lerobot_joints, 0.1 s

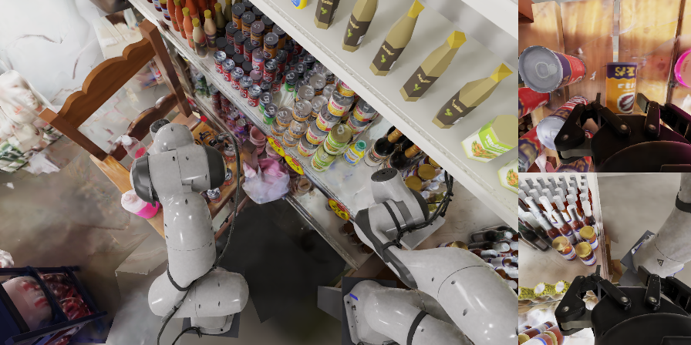R joints 1 -28 10 -166 -19 100 -23, 168 -344 304, -51 -47 -72, -66 75 -3, 78. L joints 7 45 16 -119 -20 152 71, 465 505 24, -16 -1 -99, 56 82 -10, 76. Camera 72 133 1335, 30 2 -95, 8 -100 0
{"right_j1.pos": 1.4, "right_j2.pos": -27.5, "right_j3.pos": 9.8, "right_j4.pos": -166.2, "right_j5.pos": -18.9, "right_j6.pos": 100.2, "right_j7.pos": -22.7, "right_grip.pos": 88, "left_j1.pos": 6.8, "left_j2.pos": 45.1, "left_j3.pos": 15.6, "left_j4.pos": -118.7, "left_j5.pos": -19.7, "left_j6.pos": 152.2, "left_j7.pos": 70.7, "left_grip.pos": 86}

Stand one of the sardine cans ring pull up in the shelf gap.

{"right_j1.pos": 6.3, "right_j2.pos": -23.8, "right_j3.pos": 12.4, "right_j4.pos": -160.6, "right_j5.pos": -14.0, "right_j6.pos": 98.6, "right_j7.pos": -23.0, "right_grip.pos": 88, "left_j1.pos": 6.8, "left_j2.pos": 45.1, "left_j3.pos": 15.6, "left_j4.pos": -118.7, "left_j5.pos": -19.7, "left_j6.pos": 152.2, "left_j7.pos": 70.7, "left_grip.pos": 85}
